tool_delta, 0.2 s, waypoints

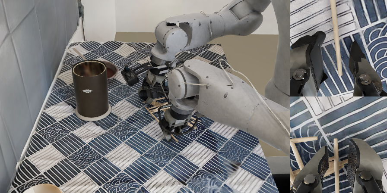R 13 655 913, -30 95 -12, -38 0 93, 21. L 88 656 742, -13 95 29, 91 0 42, 24. Camera 668, 1 57 82, 100 -1 0

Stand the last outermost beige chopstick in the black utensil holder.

R497499504500499500501 L499500505500499500498
